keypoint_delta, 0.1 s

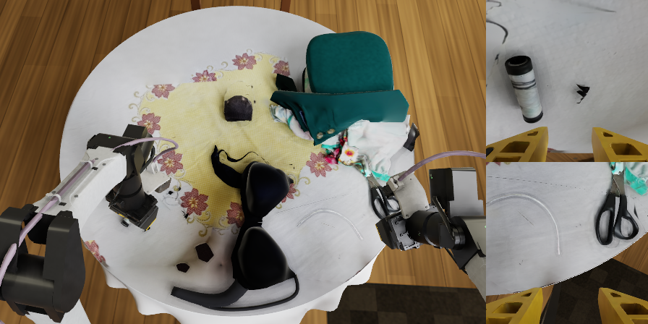R 308 751 239, -16 92 37, 92 0 39, 38. L -231 849 280, -6 98 -18, 85 -4 -52, 29. Camera 904, 1 90 45, 100 -1 0

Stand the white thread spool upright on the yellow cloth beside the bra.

R500500500496500498505500502 L498493547487494474471490477
